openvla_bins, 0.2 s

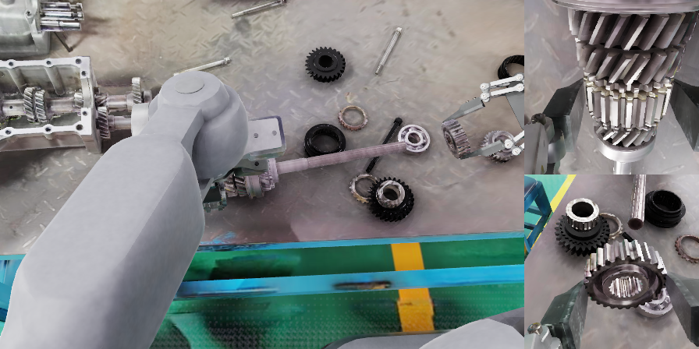R 288 -54 710, -75 39 53, -36 -92 17, 57. L -78 9 746, -6 17 98, 16 97 -16, 56. Camera 710, 0 -42 -91

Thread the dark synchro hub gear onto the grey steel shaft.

123 128 131 95 130 157 47 128 128 128 128 128 128 46
